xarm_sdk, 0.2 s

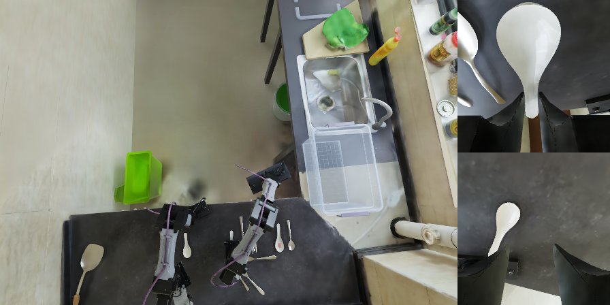R 203 -349 133, 22 2 -98, 12 -99 0, 49. L 195 -74 46, -14 -3 -99, -38 -92 8, 15. Camera -5 -1 1348, -16 7 -99, 41 91 0
right.set_servo_cartesian([203.2, -348.9, 132.5, 179.8, -12.6, 7.2])
right.set_gripper_position(474)
left.set_servo_cartesian([194.7, -74.0, 46.3, 175.2, 6.8, -23.0])
left.set_gripper_position(146)

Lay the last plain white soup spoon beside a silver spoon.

right.set_servo_cartesian([203.0, -349.0, 132.5, 179.8, -12.6, 7.3])
right.set_gripper_position(479)
left.set_servo_cartesian([190.8, -65.8, 27.7, 177.7, 9.5, -22.6])
left.set_gripper_position(0)
